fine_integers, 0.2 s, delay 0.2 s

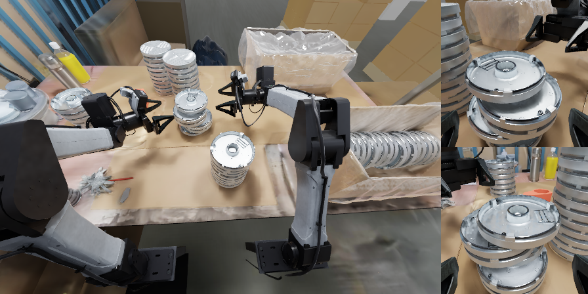R 528 -35 163, 13 98 -17, 99 -13 -1, 98. L 468 180 164, 59 -80 -15, -80 -59 1, 97. Camera 52 2 548, 54 -5 -84, -6 -100 3
52846,-3546,16273,-14387,-12539,-12107,9757,46771,17987,16439,17998,-8993,15460,9708

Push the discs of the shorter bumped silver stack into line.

52360,-3274,15841,-14150,-12367,-11819,9820,46691,17955,15866,17984,-8851,15304,9816
